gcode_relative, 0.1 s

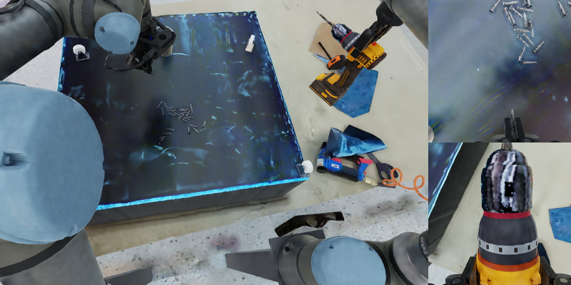R 541 -573 209, 0 0 -100, 49 -87 0, 62. L 614 54 105, 0 0 -100, -73 68 0, 3. Camera 72 -6 745, 39 -15 -91, -16 -98 9

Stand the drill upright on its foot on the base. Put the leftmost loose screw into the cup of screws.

T1 G91 G1 X1.1 Y26.7 Z4.4 A0.0 B0.0 C0.0 S45.9
T2 G91 G1 X17.1 Y-6.7 Z4.2 A0.0 B0.0 C0.0 S0.2
